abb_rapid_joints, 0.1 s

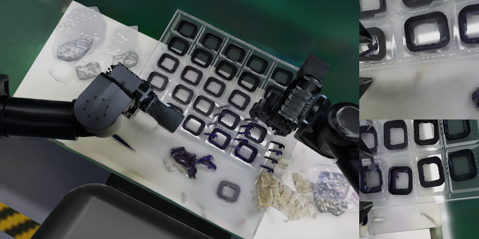R joints -46 -35 69 -88 -139 32 -80, 396 -119 71, -1 1 -100, -16 -99 -1, 60. L joints -16 43 -64 -114 -56 54 -83, 304 201 13, 2 9 -100, -99 17 -1, 49. Camera 170 7 859, 17 9 -98, 45 -90 0
T_ROB_R: MoveAbsJ [-45.5,-35.2,68.5,-88.2,-138.8,32.4,-79.5], vmax, fine, tool0;
T_ROB_R: g_MoveTo 59.9;
T_ROB_L: MoveAbsJ [-16.4,42.9,-64.2,-113.7,-55.8,53.7,-82.7], vmax, fine, tool0;
T_ROB_L: g_MoveTo 49.3;

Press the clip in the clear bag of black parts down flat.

T_ROB_R: MoveAbsJ [-46.4,-35.5,69.4,-88.3,-138.8,32.4,-79.6], vmax, fine, tool0;
T_ROB_R: g_MoveTo 59.7;
T_ROB_L: MoveAbsJ [-16.3,42.8,-64.3,-113.5,-55.6,53.6,-82.7], vmax, fine, tool0;
T_ROB_L: g_MoveTo 50.3;
